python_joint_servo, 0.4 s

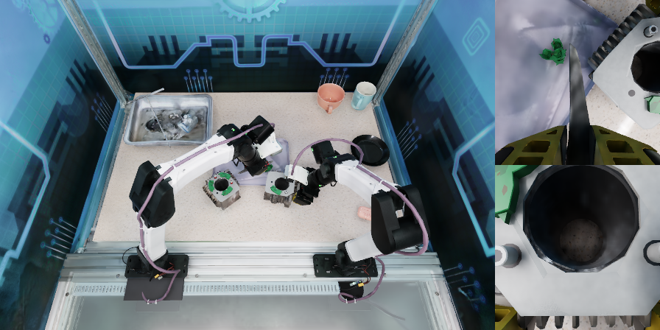R joints 15 85 47 -40 -26 -60, 247 -164 66, 8 48 -87, 98 -20 -3, 65. L joints -47 110 97 -57 2 11, 296 -29 154, 21 -29 -93, -85 -52 -4, 17. Camera -169 2 960, 50 1 -86, 0 -100 -1
right.servo_j([0.259, 1.476, 0.822, -0.695, -0.452, -1.042])
right.gripper.move(0.065)
left.servo_j([-0.828, 1.912, 1.697, -0.990, 0.041, 0.185])
left.gripper.move(0.017)

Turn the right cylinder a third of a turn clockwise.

right.servo_j([0.365, 1.257, 0.675, -0.453, -0.332, -0.546])
right.gripper.move(0.047)
left.servo_j([-0.828, 1.906, 1.690, -0.983, 0.043, 0.184])
left.gripper.move(0.000)
